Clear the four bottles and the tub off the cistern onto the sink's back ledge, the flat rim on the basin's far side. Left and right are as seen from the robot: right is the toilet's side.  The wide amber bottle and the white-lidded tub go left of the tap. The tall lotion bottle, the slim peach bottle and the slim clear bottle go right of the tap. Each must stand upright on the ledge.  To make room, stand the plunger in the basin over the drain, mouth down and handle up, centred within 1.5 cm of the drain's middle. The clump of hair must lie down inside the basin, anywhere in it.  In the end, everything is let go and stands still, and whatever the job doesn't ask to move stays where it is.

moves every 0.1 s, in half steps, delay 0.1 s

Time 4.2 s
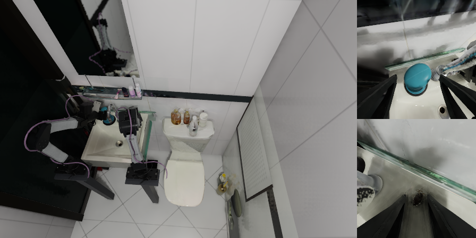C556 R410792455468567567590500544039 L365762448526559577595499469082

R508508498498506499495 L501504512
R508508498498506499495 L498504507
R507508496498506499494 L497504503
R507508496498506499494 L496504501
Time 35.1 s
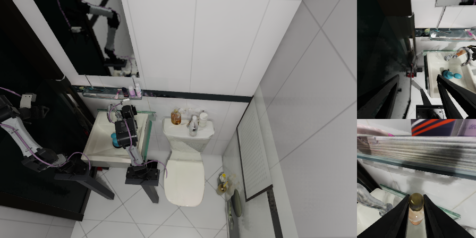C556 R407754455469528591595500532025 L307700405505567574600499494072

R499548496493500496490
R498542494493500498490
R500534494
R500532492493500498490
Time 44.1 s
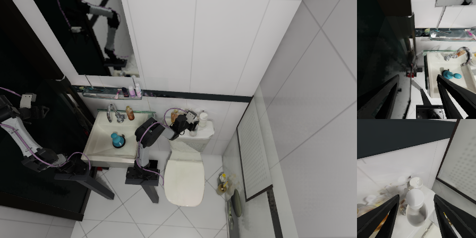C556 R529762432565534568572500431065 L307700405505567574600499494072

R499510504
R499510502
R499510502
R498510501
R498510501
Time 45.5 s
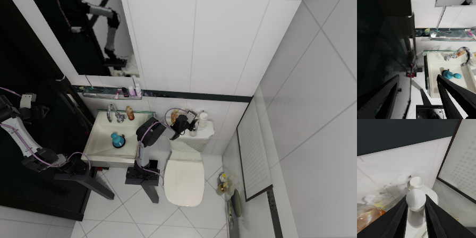C556 R529764433564535568573500432029 L307700405505567574600499494072

R500500500500502500472
R500500500500502500472
R500486500
R500472500
R501446498
R501418496
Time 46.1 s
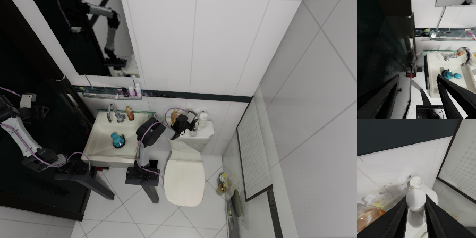C556 R529763433564536568573500432028 L307700405505567574600499494072

R499420496
R502424499507500494490
R506428507512500490490
R508430506513500488490
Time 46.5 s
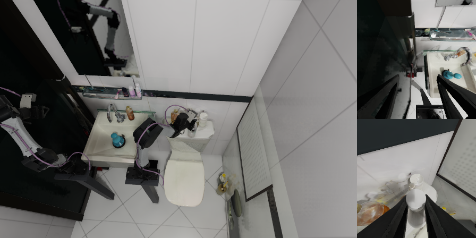C556 R528763432562543566573500432028 L307700405505567574600499494072

R509426510515500486490
R510420512517500485490
R509424510517502485490
R508438508513500488490
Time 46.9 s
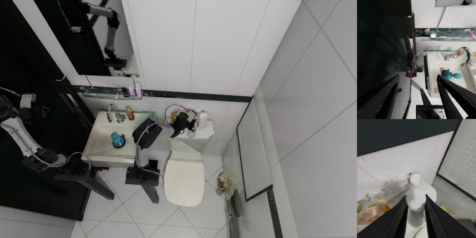C556 R528760432562542566573500432028 L307700405505567574600499494072

R506464507510500491490
R503490503
R501504502
R500508500
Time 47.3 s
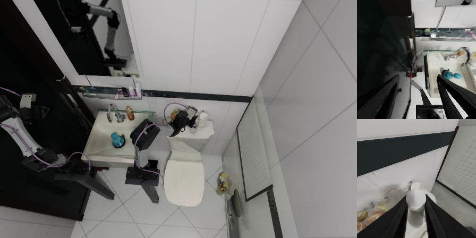C556 R529752433564535568573500432028 L307700405505567574600499494072

R499510498
R498512499
R498512499
R498514499
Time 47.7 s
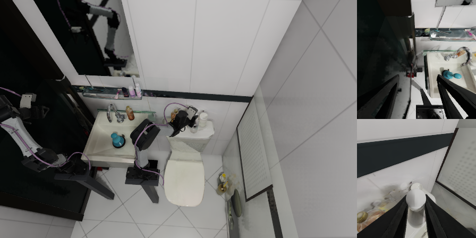C556 R529752433565534569573500432028 L307700405505567574600499494072

R499514498
R499516498
R498516499
R498514499
R498514499
R499512496
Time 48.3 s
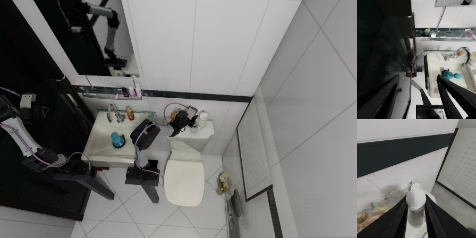C556 R530752433565534569573500432028 L307700405505567574600499494072

R499508498
R499506498
hold
hold
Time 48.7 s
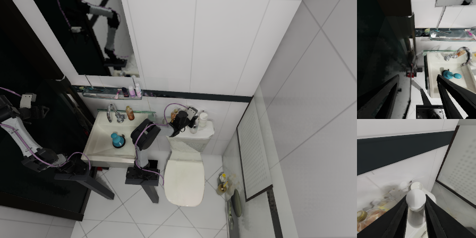C556 R529753433564535568573500432028 L307700405505567574600499494072

hold
R480496501500496500490
R459492503500492500490
R435484505500486500490
R416464511501482498490
R390440516505474496490
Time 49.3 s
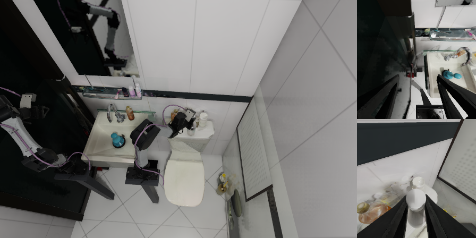C556 R524758432561539569575500434028 L307700405505567574600499494072

R374430518507470494490
R359438516505466496490
R348450515502462499490
R344462512498462501490
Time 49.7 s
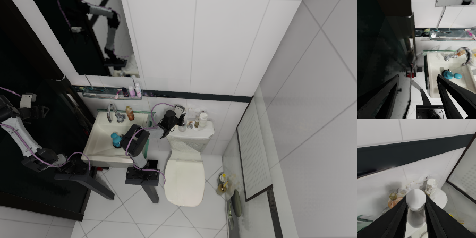C556 R504749436551534579584500446028 L307700405505567574600499494072

R343466510498462501490
R344466508496464501490
R350468504496466501490
R354468503496468501490
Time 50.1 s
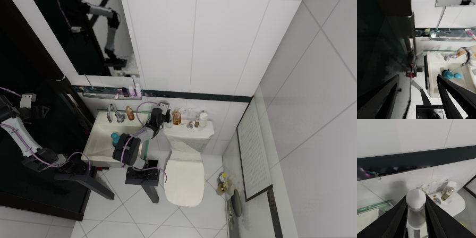C556 R478743439531533589594500467028 L307700405505567574600499494072

R357472500496470501490
R359474500496472501490
R363470498496474501490
R376464501498476501490
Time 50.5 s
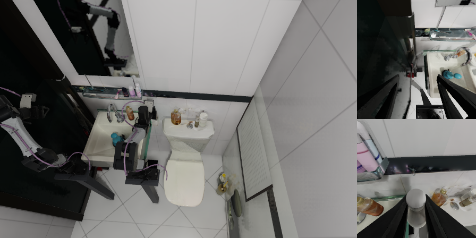C556 R452740441512535593599499488028 L307700405505567574600499494072

R389452504502480501490
R409446508506484500490
R418448510506486500490
R440466515504492501490
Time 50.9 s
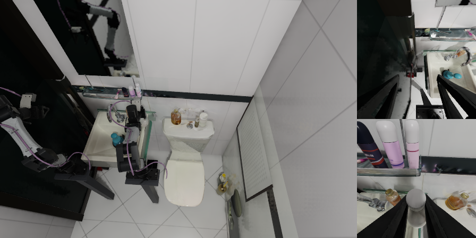C556 R432738441497537593600499504028 L307700405505567574600499494072

R451484520502496501490
R468506527
R474514534
R481504536509504502490
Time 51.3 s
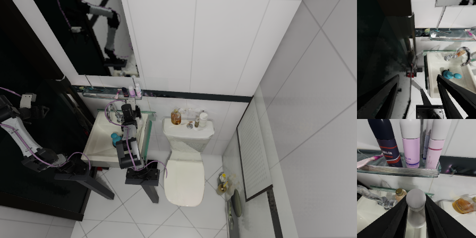C556 R423741443493540592600499509028 L307700405505567574600499494072

R482496534513504503490
R487494522509504504490
R494494514505504503490
R500492506
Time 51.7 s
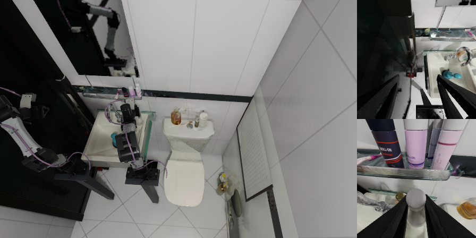C556 R421743447493536593600499508028 L307700405505567574600499494072

R501490504
R499496504
R499502504
R499506502
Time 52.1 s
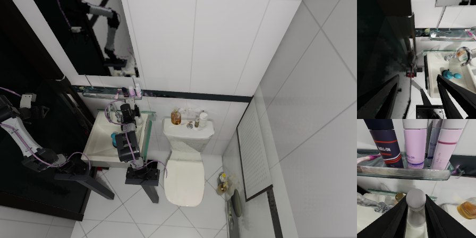C556 R421743448493535593600499507028 L307700405505567574600499494072

R498508501
R499508498
R499508496
R499508496
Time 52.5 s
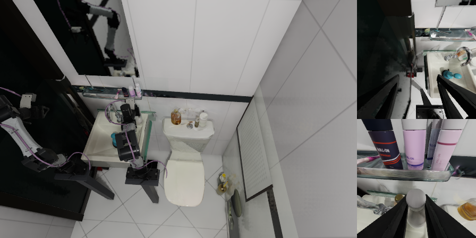C556 R421743448494534594600500507028 L307700405505567574600499494072

R499508496
R499508496
R499508496
R499508496
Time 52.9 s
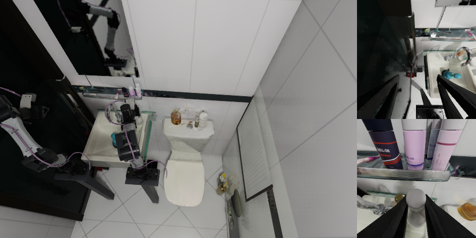C556 R421743448494534594600500506028 L307700405505567574600499494072

R499508498
R499508498
R499508498
R499508498
R499508498
R499508498
R499508498
R499508498
R499508498
R499508498
R499508498
R499508498
R499508498
R499508498
R499506498
R499506498
R499506498
R499506498
R499506498498500499533
R499506498498500499533
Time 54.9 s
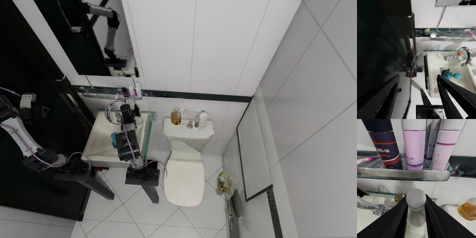C556 R421743448495533594600500506031 L307700405505567574600499494072

R499506498498498499527
hold
hold
R502498499
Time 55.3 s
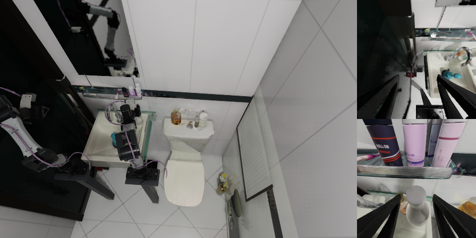C556 R421745448494535594600500506060 L307700405505567574600499494072

R504490491
R505484480
R511472458501502498500
R515458442
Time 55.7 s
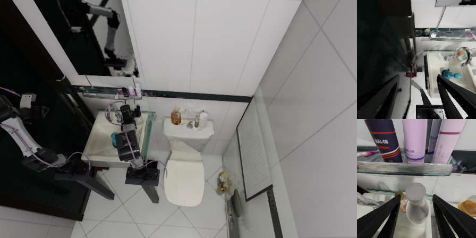C556 R421745446494536593600500506060 L307700405505567574600499494072

R522458438502508499500
R531470440500514500500
R545500454495520497500
R557524466491526498500
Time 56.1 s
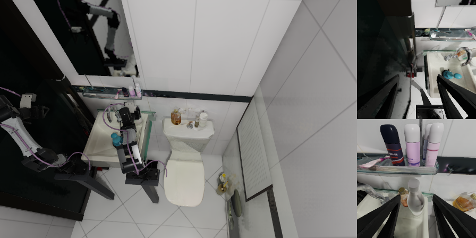C556 R423739437495534594600500505060 L307700405505567574600499494072

R576540481489534499500
R592544489492540500500
R620542498494548502500
R634544505494552502500
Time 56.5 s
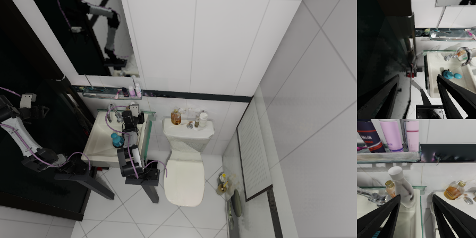C556 R434746434509540591600499491060 L307700405505567574600499494072

R644542510495556504500
R647540513497558503500
R647536513499558504500
R648530517501558504500
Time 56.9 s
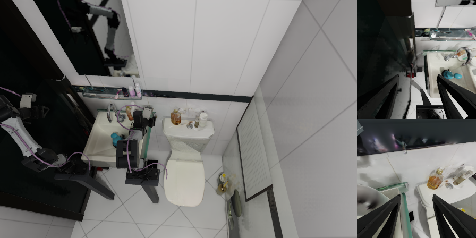C556 R456757434533549581593498463060 L307700405505567574600499494072

R647518522505558503500
R649508529509558502500
R649508529509558502505
R652514524507560502505
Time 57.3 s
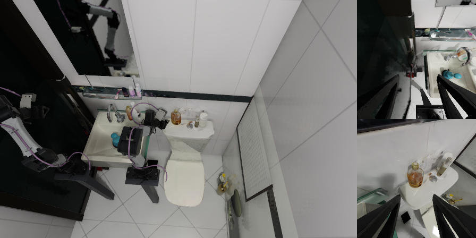C556 R479767435553555564578497438061 L307700405505567574600499494072

R647516520507558502500
R641520513505558503500
R625522511505550503500
R615522510502542501500
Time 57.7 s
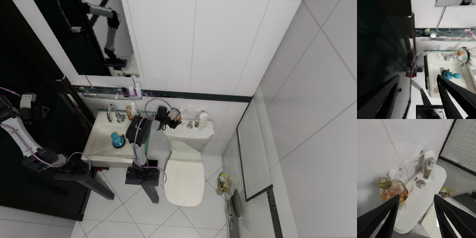C556 R501773438568557547558499418064 L307700405505567574600499494072

R594518511500532500500
R580514513500522500500
R561506512499514498500
R547504512499510498500
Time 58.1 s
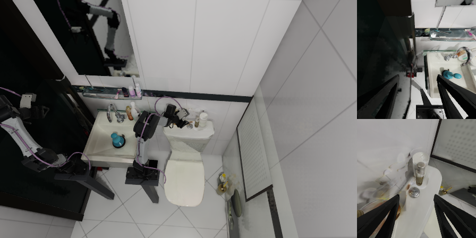C556 R515778440573558537545500411064 L307700405505567574600499494072

R531500508499506498500
R520498505
R513496503
R511496503
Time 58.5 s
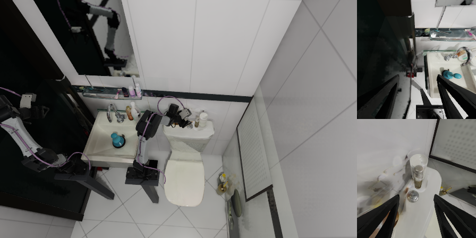C556 R519779441573558535543500410064 L307700405505567574600499494072

R511494503
R511494503
R511496501
R508498500
R504500499
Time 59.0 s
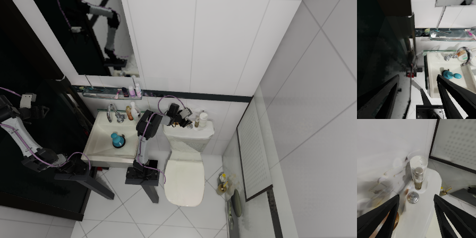C556 R520778442574558535543500410064 L307700405505567574600499494072

hold
hold
hold
R527506509
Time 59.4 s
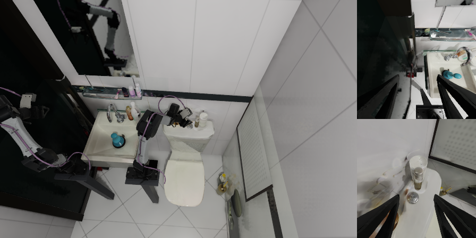C556 R520778442574558535543500410064 L307700405505567574600499494072

R548514518
R547514518
R542516517
R533512522
